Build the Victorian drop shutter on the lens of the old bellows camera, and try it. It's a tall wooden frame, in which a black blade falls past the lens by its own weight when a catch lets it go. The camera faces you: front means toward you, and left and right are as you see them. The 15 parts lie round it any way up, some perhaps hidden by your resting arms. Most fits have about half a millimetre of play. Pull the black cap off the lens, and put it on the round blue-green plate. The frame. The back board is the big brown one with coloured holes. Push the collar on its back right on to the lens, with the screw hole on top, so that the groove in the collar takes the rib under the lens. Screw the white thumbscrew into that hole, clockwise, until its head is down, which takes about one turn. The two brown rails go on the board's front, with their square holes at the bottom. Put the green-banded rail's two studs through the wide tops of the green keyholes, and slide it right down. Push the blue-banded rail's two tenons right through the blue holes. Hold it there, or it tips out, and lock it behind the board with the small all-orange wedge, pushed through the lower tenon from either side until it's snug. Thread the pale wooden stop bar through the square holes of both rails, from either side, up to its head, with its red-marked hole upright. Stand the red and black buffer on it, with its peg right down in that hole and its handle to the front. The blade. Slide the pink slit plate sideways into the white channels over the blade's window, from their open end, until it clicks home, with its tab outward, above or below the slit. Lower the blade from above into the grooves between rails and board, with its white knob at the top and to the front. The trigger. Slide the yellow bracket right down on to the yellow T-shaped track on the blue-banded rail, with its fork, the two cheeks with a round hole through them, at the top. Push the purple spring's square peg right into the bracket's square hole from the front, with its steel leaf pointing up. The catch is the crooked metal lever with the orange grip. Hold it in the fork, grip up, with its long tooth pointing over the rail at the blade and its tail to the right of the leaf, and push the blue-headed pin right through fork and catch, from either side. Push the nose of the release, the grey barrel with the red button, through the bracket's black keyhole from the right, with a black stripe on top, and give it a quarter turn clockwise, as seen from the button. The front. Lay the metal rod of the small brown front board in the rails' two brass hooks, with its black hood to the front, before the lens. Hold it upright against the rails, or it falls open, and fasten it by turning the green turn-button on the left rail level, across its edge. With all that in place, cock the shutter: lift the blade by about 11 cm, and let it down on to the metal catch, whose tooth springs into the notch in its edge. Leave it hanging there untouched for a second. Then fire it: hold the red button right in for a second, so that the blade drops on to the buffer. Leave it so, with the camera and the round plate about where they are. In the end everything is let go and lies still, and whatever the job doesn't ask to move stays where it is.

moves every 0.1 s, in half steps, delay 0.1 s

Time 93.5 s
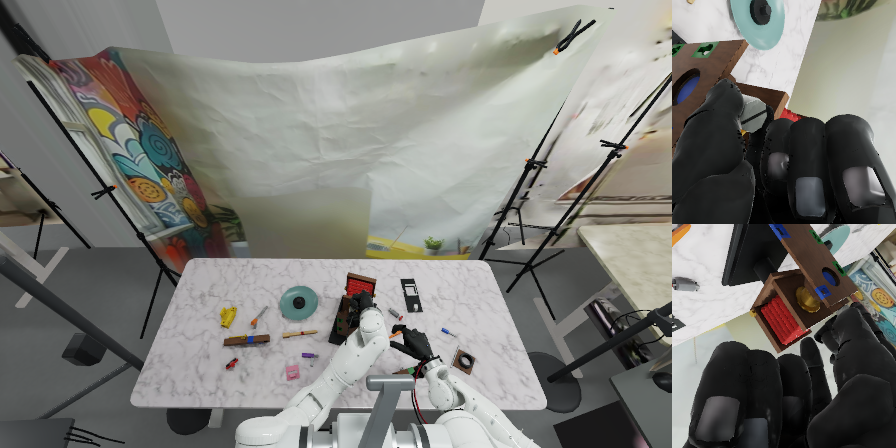C547 R554768363406519529471501404026e636731256 L518769391449586508515499599021e479764303

hold
hold
hold
L498500501500498500523
L498500501500498500523
L498500501500500500514
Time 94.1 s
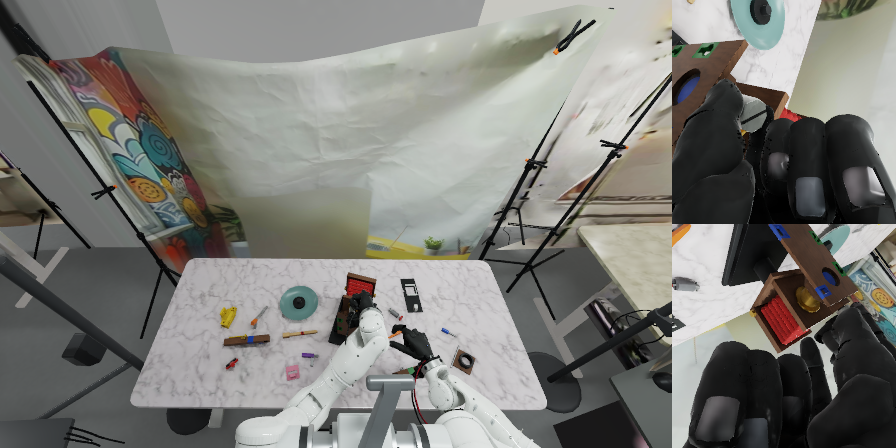C547 R554768363406519529471501404026e636731256 L518769391449586508515499599035e479764303

hold
hold
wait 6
L522484496504500500500
L543468494509502501500
L550464491520506501500
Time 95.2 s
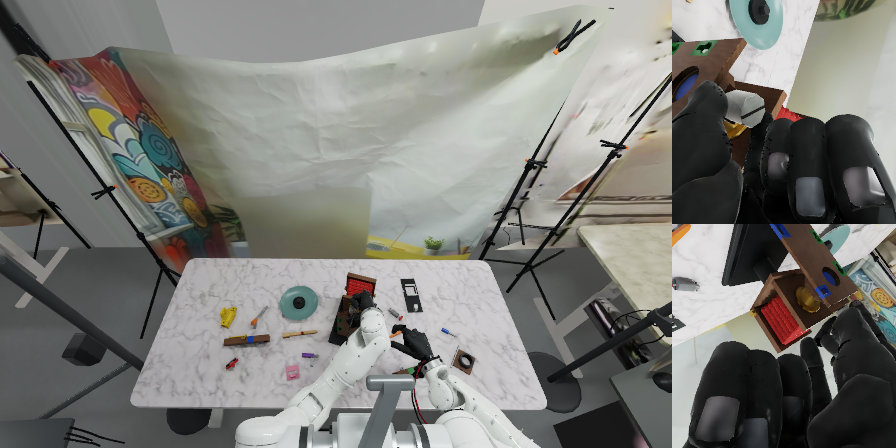C547 R554768363406519529471501404026e636731256 L522766390449585511516496599037e479764303

L539470491529508504500
L523488487527510504500
L508500482522508502500
L500504483518506502500
L505504490509504501500
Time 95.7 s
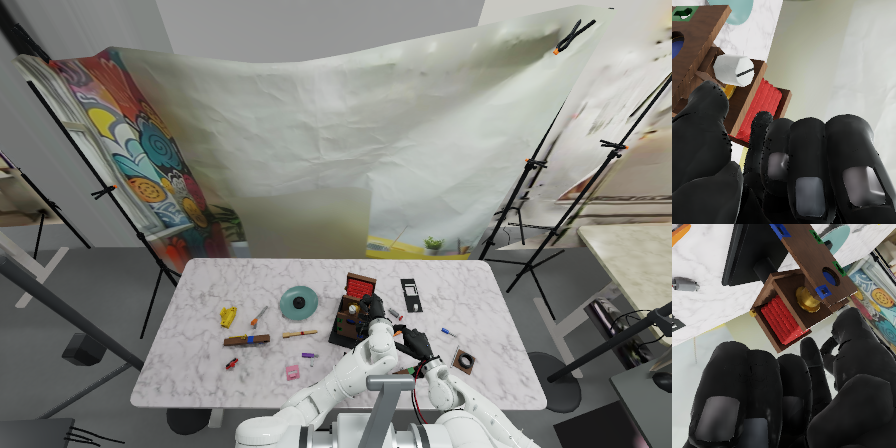C547 R554768363406519529471501404026e636731256 L526762388449579533522475594037e476765302

L505502496e502504489
Le506504489
hold
hold
hold
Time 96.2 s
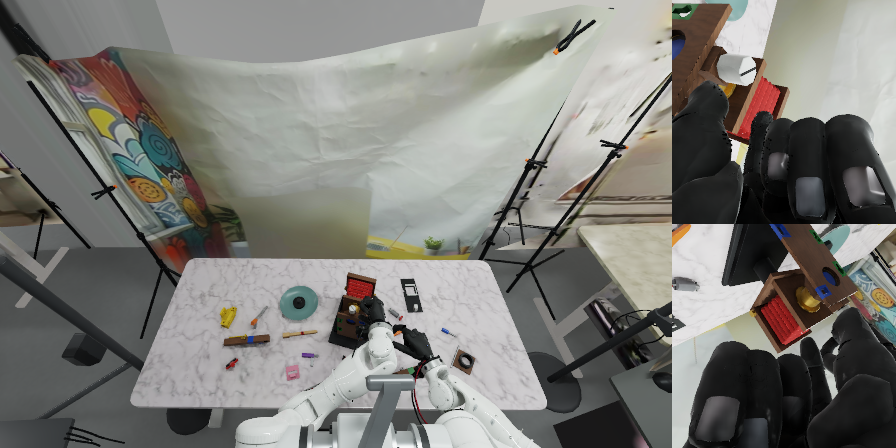C547 R554768363406519529471501404026e636731256 L527762387449579534522474594037e475766301

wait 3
L489514504490502497500
L480526510481502496500
L475522512483498496500
L478514509488498496500
L481510507490500497500
L483506507493500498500
